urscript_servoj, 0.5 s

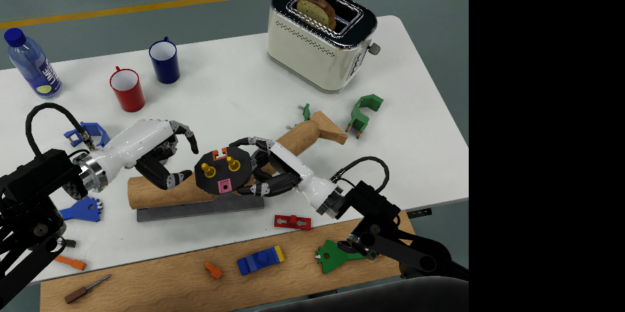R joints 21 -24 43 98 -57 -9 9, 389 -26 252, -2 88 48, 100 1 1, 76, tips -59 109 179, -59 200 190, -64 126 142, -82 132 131, -102 138 120. L joints -61 46 -32 -103 61 -16 15, 404 49 279, -26 -78 -57, 90 -41 15, 29, tips 20 121 183, 21 188 193, 28 136 142, 50 141 136, 71 145 129. Camera 98 30 867, 46 -8 -89, -17 -99 0
servoj([0.3620, -0.4123, 0.7511, 1.7078, -0.9909, -0.1600, 0.1519]) # right
rq_move(44) # right
set_thumb([-0.059, 0.109, 0.179]) # right
set_index([-0.059, 0.200, 0.190]) # right
set_middle([-0.064, 0.126, 0.142]) # right
set_ring([-0.082, 0.132, 0.131]) # right
set_little([-0.102, 0.138, 0.120]) # right
servoj([-1.0620, 0.8112, -0.5670, -1.7923, 1.0666, -0.2787, 0.2576]) # left
rq_move(174) # left
set_thumb([0.020, 0.121, 0.183]) # left
set_index([0.021, 0.188, 0.193]) # left
set_middle([0.028, 0.136, 0.142]) # left
set_ring([0.050, 0.141, 0.136]) # left
set_little([0.071, 0.145, 0.129]) # left

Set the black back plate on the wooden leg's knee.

servoj([0.3444, -0.3624, 0.7600, 1.5954, -0.9225, -0.0562, 0.2826]) # right
rq_move(167) # right
servoj([-1.0754, 0.7995, -0.5585, -1.7893, 1.0809, -0.2912, 0.2580]) # left
rq_move(176) # left
